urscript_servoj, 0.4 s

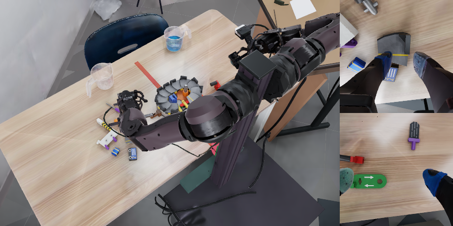R joints 17 87 -50 121 87 -41 -18, 259 -272 173, 50 -11 -86, -4 -99 10, 93. L joints -51 -34 69 54 -61 -2 67, 295 230 34, -6 3 -100, -33 -94 -1, 29. Camera -261 462 1105, 43 -31 -85, -59 -81 0
servoj([0.2888, 1.5100, -0.8767, 2.1159, 1.5163, -0.7094, -0.3112]) # right
rq_move(1) # right
servoj([-0.8958, -0.6021, 1.2113, 0.9497, -1.0713, -0.0343, 1.1628]) # left
rq_move(176) # left

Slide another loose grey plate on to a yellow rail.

servoj([-0.8842, -0.5660, 1.2235, 0.8946, -1.0584, -0.0518, 1.1351]) # left
rq_move(255) # left
